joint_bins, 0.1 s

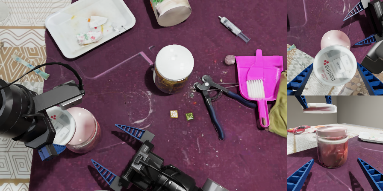R joints -9 -35 60 -93 174 21 100, 256 85 52, 43 90 -10, 90 -43 0, 100. L joints -75 90 -73 -139 -92 -63 -106, 262 197 173, 9 -18 -98, -80 -60 3, 97. Camera 149 -18 849, 30 4 -95, 12 -99 0

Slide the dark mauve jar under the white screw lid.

128 128 128 129 126 129 126 255 129 131 128 125 127 129 125 143
